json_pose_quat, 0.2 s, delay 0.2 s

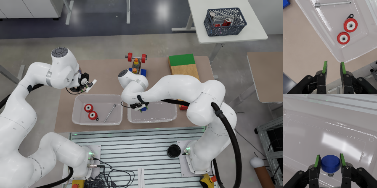R 278 -39 39, -34 -35 -87, -35 91 -23, 43. L 355 330 239, 0 0 -100, -80 59 0, 30. Camera -146 5 1179, 43 -3 -90, -5 -100 1
{"right": {"position": [0.278, -0.039, 0.039], "rotation": [0.201, 0.151, -0.956, 0.152], "gripper": 0.043}, "left": {"position": [0.355, 0.330, 0.239], "rotation": [0.003, 0.450, -0.893, 0.001], "gripper": 0.030}}

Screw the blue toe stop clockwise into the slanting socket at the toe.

{"right": {"position": [0.287, -0.033, 0.100], "rotation": [0.228, 0.083, -0.965, 0.094], "gripper": 0.003}, "left": {"position": [0.367, 0.303, 0.258], "rotation": [0.042, 0.548, -0.835, 0.027], "gripper": 0.061}}
